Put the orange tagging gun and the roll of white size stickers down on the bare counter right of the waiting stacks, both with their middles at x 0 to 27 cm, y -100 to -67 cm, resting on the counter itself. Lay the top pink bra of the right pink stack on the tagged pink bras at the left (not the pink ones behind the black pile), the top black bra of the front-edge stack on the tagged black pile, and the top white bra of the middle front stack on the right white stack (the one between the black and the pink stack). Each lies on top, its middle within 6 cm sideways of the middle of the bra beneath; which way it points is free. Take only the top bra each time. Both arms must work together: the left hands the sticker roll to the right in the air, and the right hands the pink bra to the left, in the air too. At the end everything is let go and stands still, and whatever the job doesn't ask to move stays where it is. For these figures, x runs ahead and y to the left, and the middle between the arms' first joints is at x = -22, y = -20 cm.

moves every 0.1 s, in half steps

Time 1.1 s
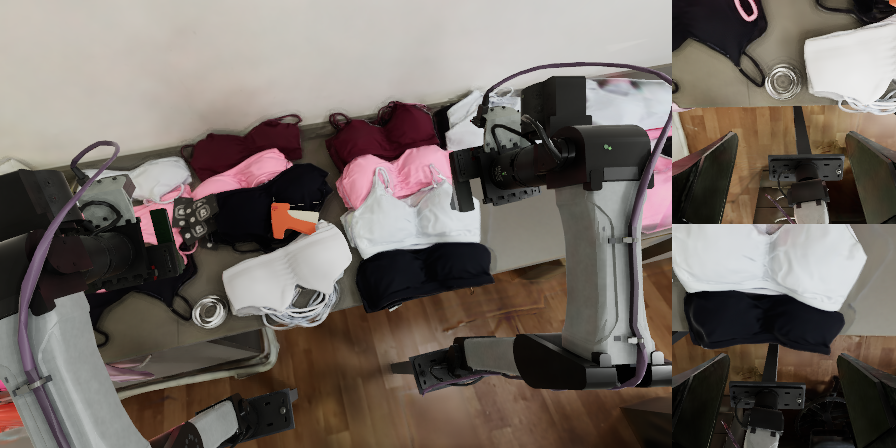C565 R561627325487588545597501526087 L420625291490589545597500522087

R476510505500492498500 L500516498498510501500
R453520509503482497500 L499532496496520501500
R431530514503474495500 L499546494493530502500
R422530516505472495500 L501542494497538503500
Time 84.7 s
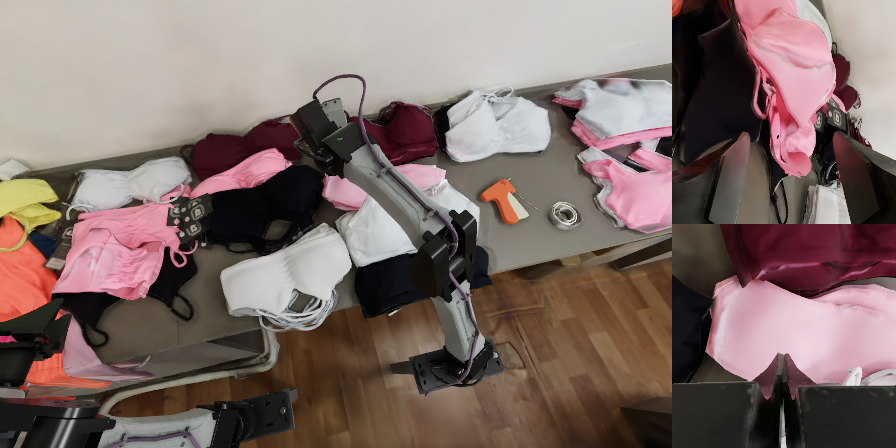C565 R504657369515572568596473508000 L345671283484526595529409530067

R564438491487490521500 L489512555515510464494
R567450487487490521500 L489510561513508470494
R553462484487490520500 L487510554511508478500
R562474482486492517500 L490516559508506485500
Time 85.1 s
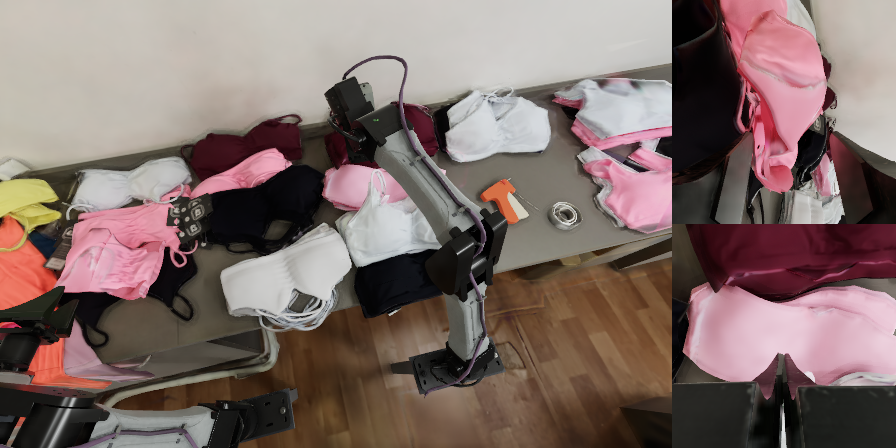C565 R515651372509575565598481508000 L345672290490523597517405525062

R564482482483490519500 L487518563506504493500
R548488479484490515500 L485518552
R558484481484490517500 L482522559
R562482480483490519500 L476528564
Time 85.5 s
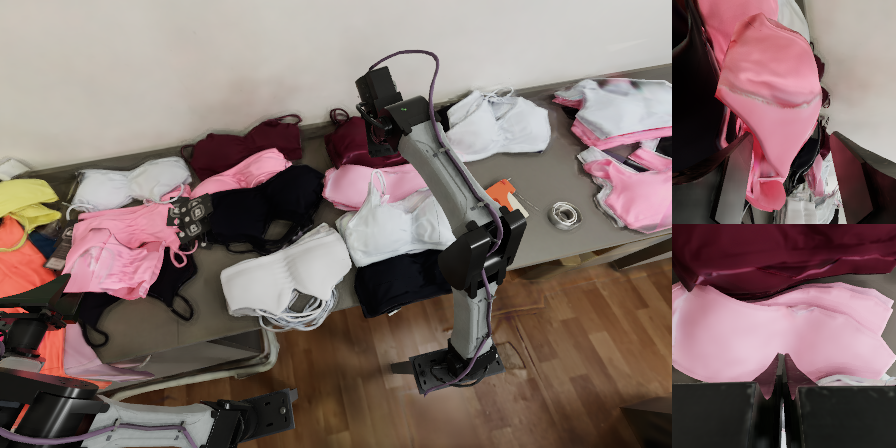C565 R524652374506579561599486508000 L346672297493521597516404522062

R545480474488490518500 L475528552
R553484476488492518500 L479526536498496500460
R555492476487490520500 L479522518498496500460
R539492476488488518500 L479518511500496500460
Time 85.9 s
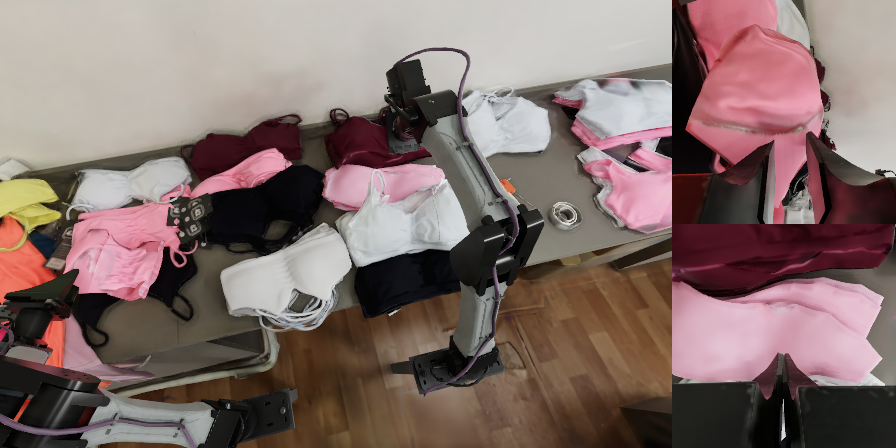C565 R536653376502583555599492509000 L345673302494521598515404522020

R535506475490490516500 L479520509500496500477
R526516477492490515500 L482524508498496500483
R516526477495490513500 L488528507496498499491
R505522487501490515500 L493520504498498500491
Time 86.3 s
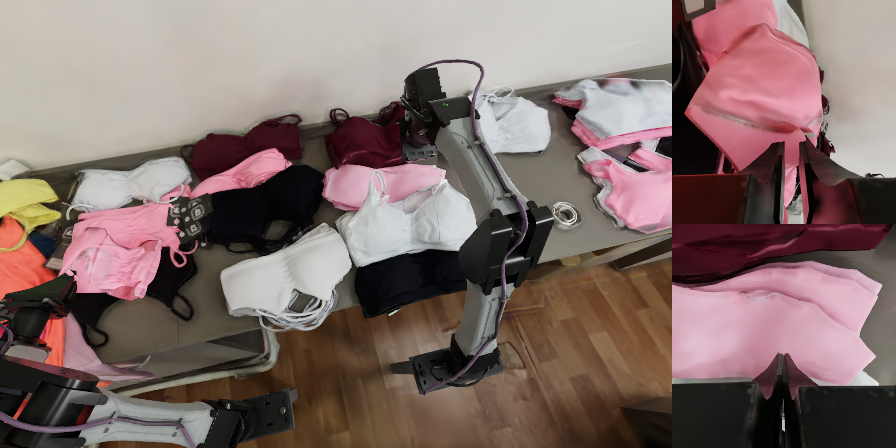C565 R543660374500587549599495509000 L343673303493520598515403521010

R501514494507490514500 L497518503498498500491
R497506497509492513500 L500516502
R494496499512492511500 L501514502
R492490500512492511500 L504512501
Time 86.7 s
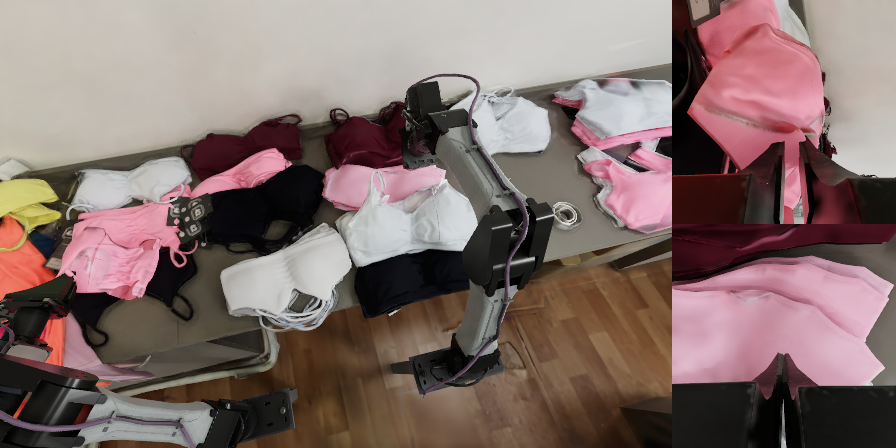C565 R544668373499588548599495510000 L342674303492520598516404521010

R494486499512494511500 L504510501
R495482497510494511500 L506508501
R495482495510494511500 L506506501
R495482495507494512500 L506502499
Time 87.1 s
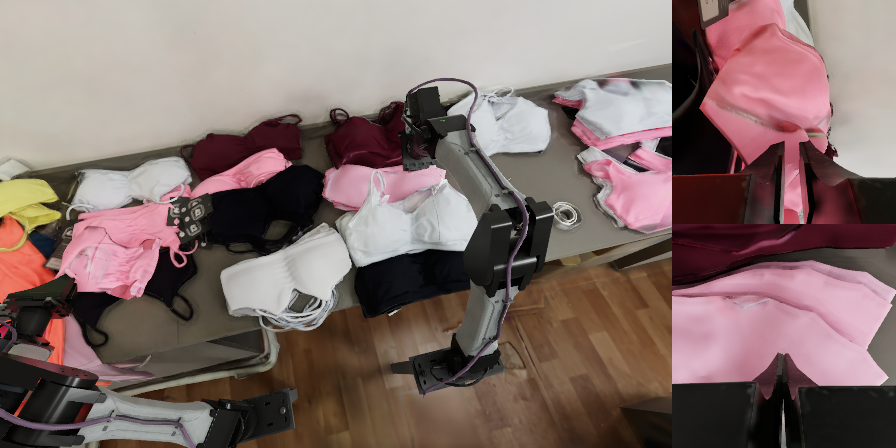C565 R545671374499587549599496511000 L342676303491521597515404522010

R496486493507494512500 L507498498
R494484492508494510500 L505498497
R492482490506494510500 L505496497
R490474489506494510500 L503494497
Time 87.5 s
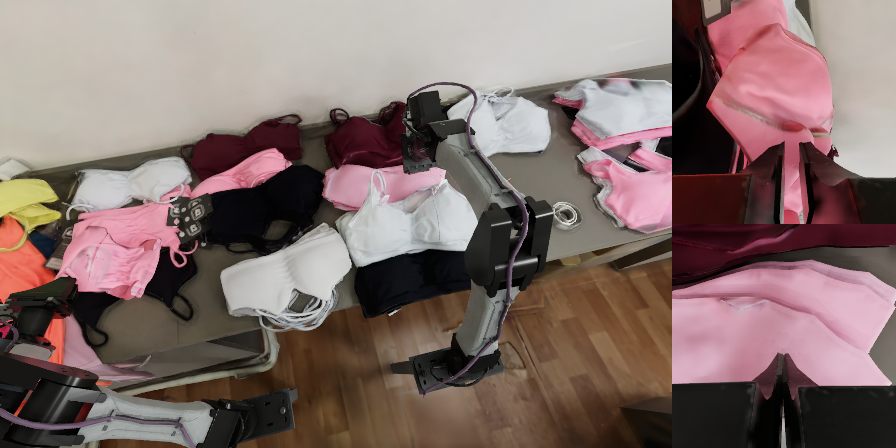C565 R546673374498587549599496511000 L342676303491522597515404523010

R490468491508494510500 L503494497
R490468489508494510500 L502494499
R490470489506494510500 L502494499
R491470487506494510500 L502494499
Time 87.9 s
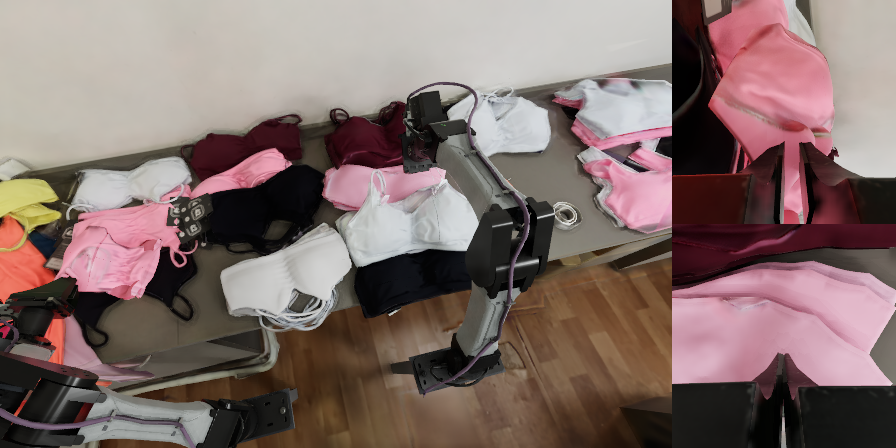C565 R545673374498587550599497511000 L342676303491522597515404523010

R492472492506496510500 L502494499
R495482495502498507500 L502494499
R497496497 L502494499
R499506498 L500494498
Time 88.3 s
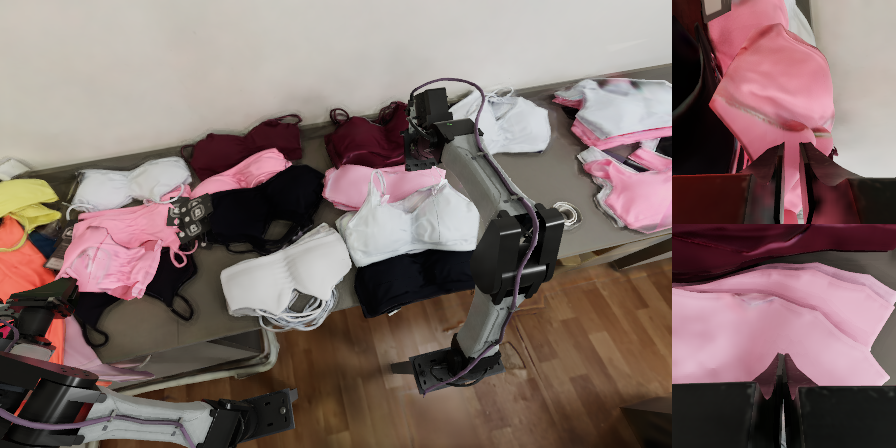C565 R544668373493585552599500513000 L343676303492522597514404523010

R500506500 L500494498
R500508498 L500494500
R502506500 L500494500
R502506500 L500494500
R502506500 L498494500
R500506500 L498494500
R500506500 L500494500
R500506500 L500494500
R502506500 L500494500
R500506500 L500496500
R500506500 L500496500
R500506500 L498494500
R500506500 L500496500
R500504500 L500496500
R500504500 L500496502
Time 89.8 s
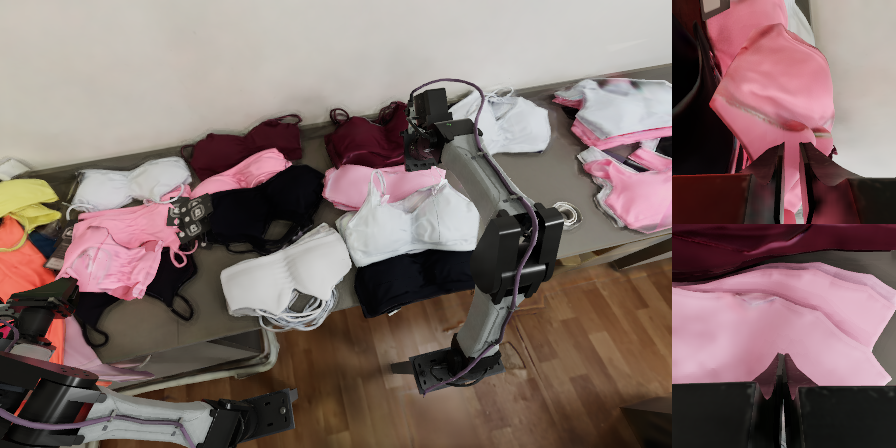C565 R544669373493585552599501513000 L343676303492521597514404522010

L498496500
L498496500
L498496500
L500496502
L502466500497500512491
L504438501497500522491
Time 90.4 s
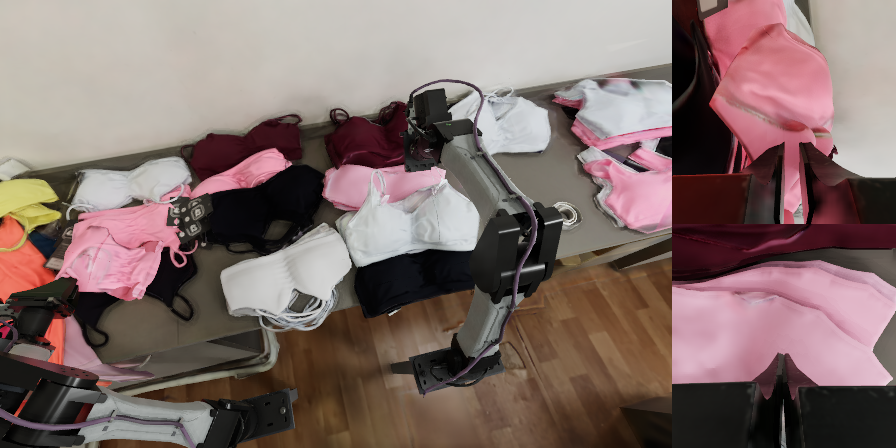C565 R544669373493586551599500513000 L343675303492522597516404523010

L505412503496500534491
L505402505497500540491
L510410511494500544491
L513420515493500546491
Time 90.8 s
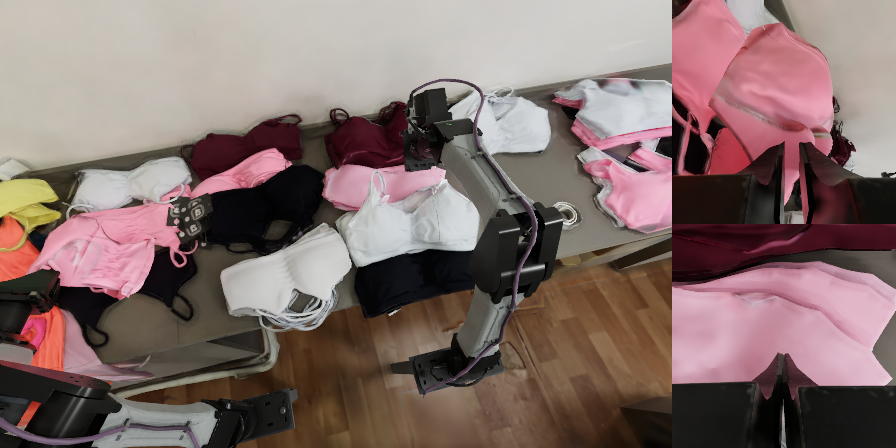C565 R544669373493586551599501513000 L345658303490520597536409522010

L512426519493500548491
L512424519492500550491
L514422520492500551491
L513418522492500551491
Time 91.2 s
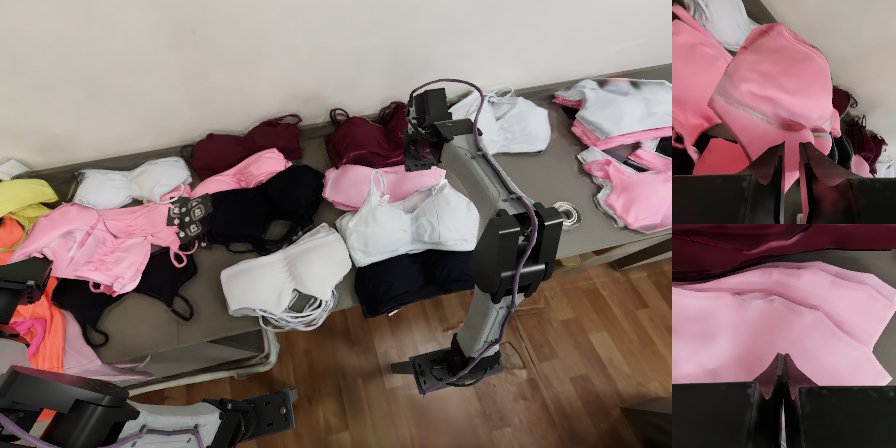C565 R544669373493586551599501513000 L350647306488520597556421523010

L519410525493500554491
L525404526495500556491
L537402527493498554491
L542402531494496552491
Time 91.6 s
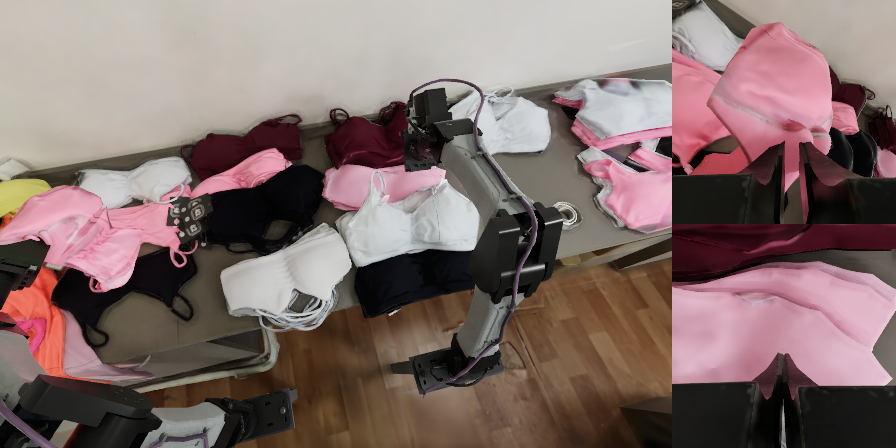C565 R544669373493586551599501513000 L356636309487520597573436523010

L550406533495494548491
L554410533496492544491
L558416532495490540491
L556420532495488538491
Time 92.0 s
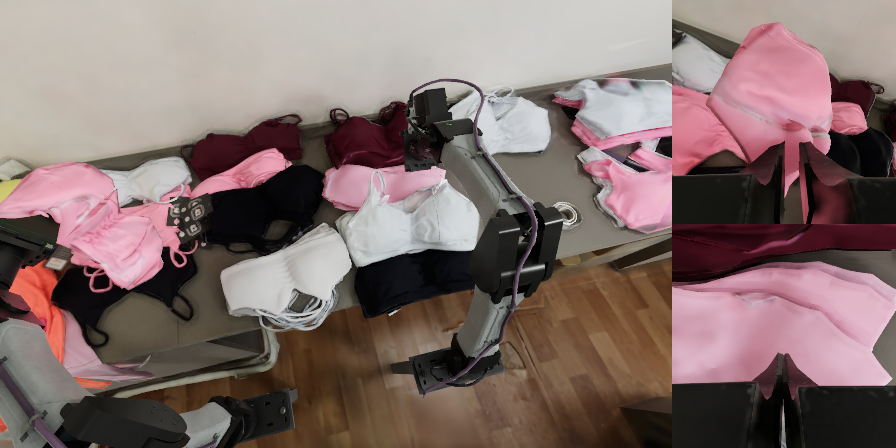C565 R544669373493586551599501513000 L371621315484519597587456522010

L555424530495488536491
L551422529495488536491
L547420528497486536491
L545416527497486536491
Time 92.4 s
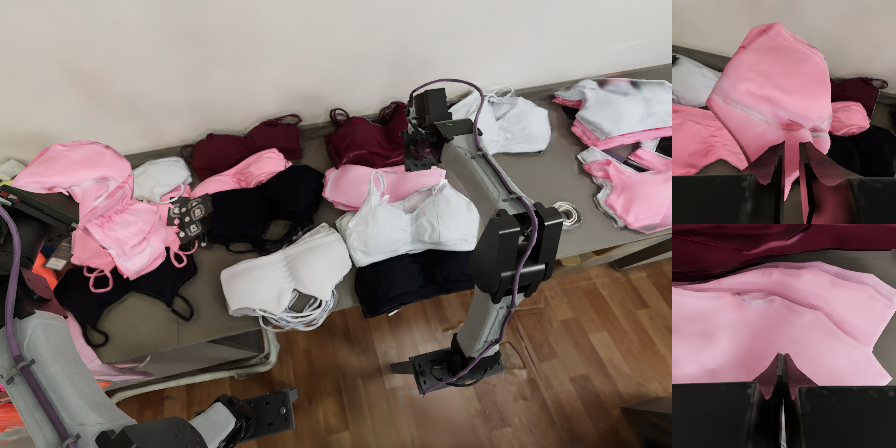C565 R544669373493586551599501513000 L382612320483519597592468523010

L521436517499486529491
L494456507502486519491
L476476498502486511491
L475482500502486507491
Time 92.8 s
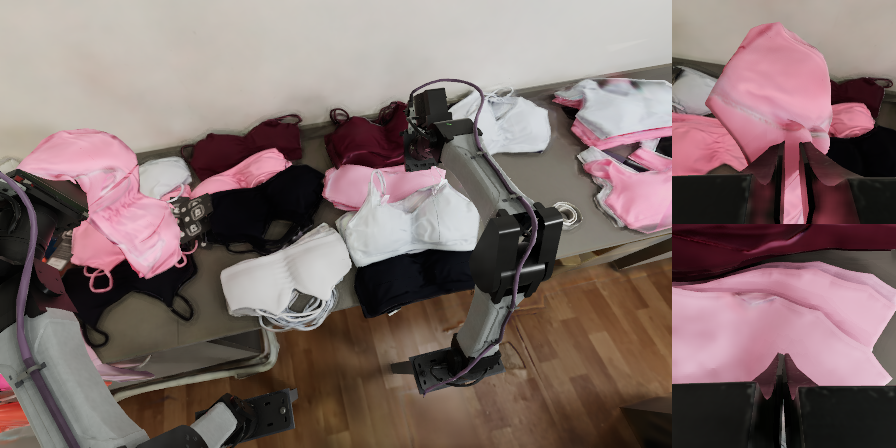C565 R544669373493586551599501513000 L388607322480519596594478524010

L477478501504490507491
L479476503504490507491
L483476502504494507491
L486480505505496505491
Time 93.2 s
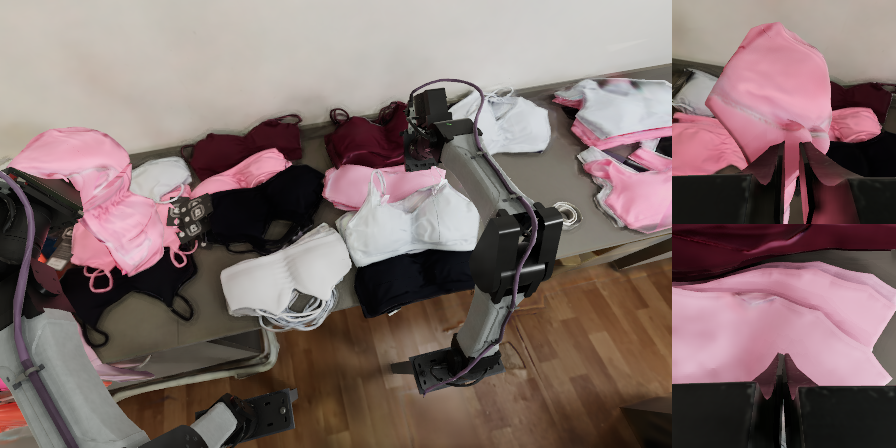C565 R544669373493586551599501513000 L386606322476518595594479527010

L492492506
L492500506
L494502507
L497502505
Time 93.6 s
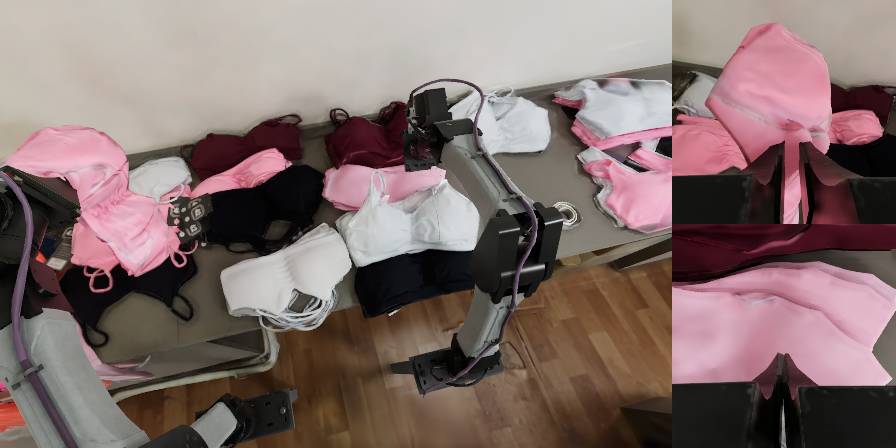C565 R544669373493586551599501513000 L386604322475517595594480528010

L497500505
L497500503
hold
hold
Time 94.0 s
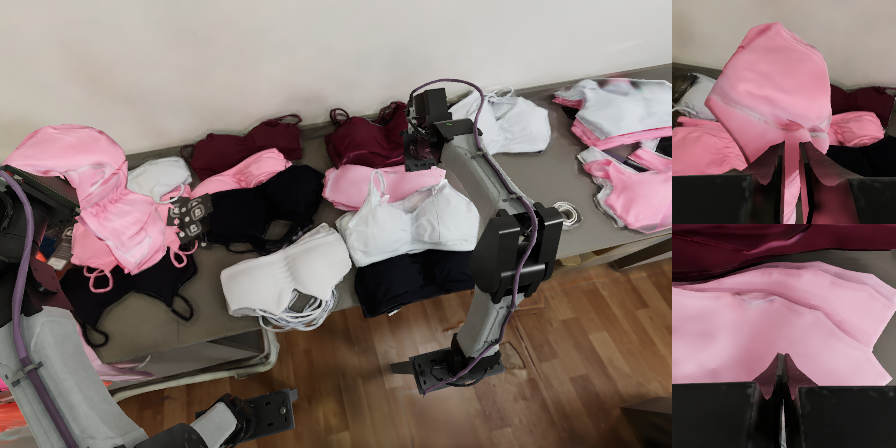C565 R544669373493586551599501513000 L385605323475517595594480528009

hold
hold
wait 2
L508504502503494503491
L511506505506488508491
